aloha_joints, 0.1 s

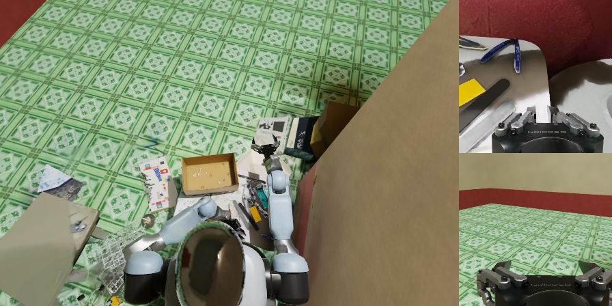R joints -52 81 29 98 6 -28 -7, 665 -209 260, 95 15 -26, 16 -99 2, 104. L joints 44 -68 26 -88 11 13 66, 181 -116 11, -38 -65 -66, -91 40 14, 19. Camera 25 -34 1378, 43 0 -90, 0 -100 0
[0.768, -1.182, 0.449, -1.532, 0.189, 0.231, 1.155, 0.19, -0.901, 1.415, 0.510, 1.705, 0.102, -0.487, -0.125, 1.00]

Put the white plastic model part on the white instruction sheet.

[0.768, -1.183, 0.449, -1.532, 0.189, 0.234, 1.155, 0.18, -0.901, 1.415, 0.510, 1.705, 0.102, -0.487, -0.125, 1.00]
